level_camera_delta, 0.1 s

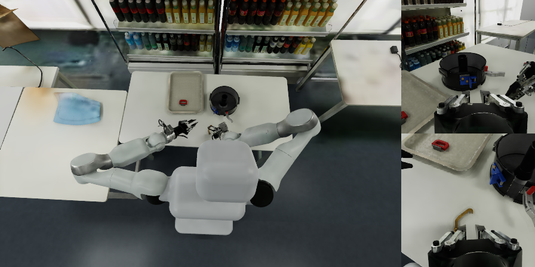R 83 1243 446, -26 83 50, 89 0 46, 19. L -42 1152 473, 72 41 56, 62 1 -79, 21. Camera 1303, -1 95 32, 100 1 0

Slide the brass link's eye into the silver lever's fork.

R490503489497500499499 L500500500500500500501
